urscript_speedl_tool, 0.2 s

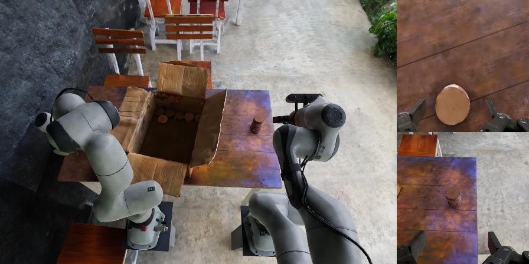R 383 843 527, 3 87 50, 100 -3 -2, 87. L -654 1191 611, 10 97 21, 93 -1 -38, 84. Camera 1242, 0 87 49, 100 0 0

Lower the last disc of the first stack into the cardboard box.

speedl(in_tool([0.000, 0.000, 0.000, 0.00, 0.00, 0.00]), a=5) # right
rq_move(1) # right
speedl(in_tool([-0.015, -0.003, 0.040, 0.00, 0.00, 0.00]), a=5) # left
rq_move(9) # left
